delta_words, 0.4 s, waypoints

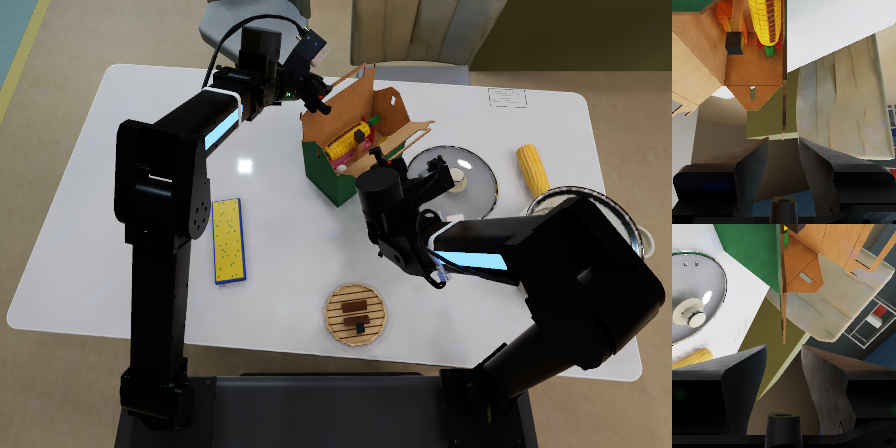R 118 647 396, 22 45 87, -43 -75 50, 28. L -25 631 581, 62 57 54, -66 0 75, 29. Camera 912, 0 92 40, 100 0 0

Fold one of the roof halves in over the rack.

R right 2 down 1 near 1 cw 1 close 1 L down 21 near 1 tipnear 2 cw 1 tipright 1 close 4
